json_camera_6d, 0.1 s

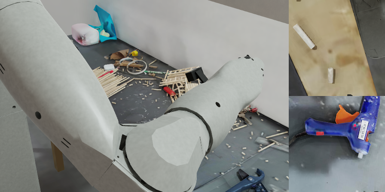R 148 58 998, -40 51 76, 71 -35 61, 46. L -220 71 1194, 4 94 34, -95 14 -26, 23. Camera 703, 0 -87 -49
{"right": {"position": [0.148, 0.058, 0.998], "rotation": [-0.580, -0.785, 0.219, 0.708, -0.352, 0.612], "gripper": 0.046}, "left": {"position": [-0.220, 0.071, 1.194], "rotation": [0.296, 0.313, -0.902, -0.954, 0.139, -0.265], "gripper": 0.023}}

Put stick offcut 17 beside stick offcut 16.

{"right": {"position": [0.146, 0.061, 0.999], "rotation": [-0.583, -0.783, 0.216, 0.705, -0.356, 0.613], "gripper": 0.046}, "left": {"position": [-0.205, 0.045, 1.208], "rotation": [0.369, 0.308, -0.877, -0.928, 0.182, -0.326], "gripper": 0.024}}
